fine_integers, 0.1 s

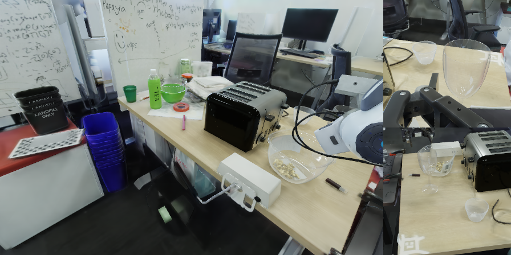R 333 -161 208, 25 -92 -31, -97 -26 0, 88. Camera 263 514 468, 65 -54 -54, -63 -78 3
33259,-16136,20755,16557,-12726,12082,8840

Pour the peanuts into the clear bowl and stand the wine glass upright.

done
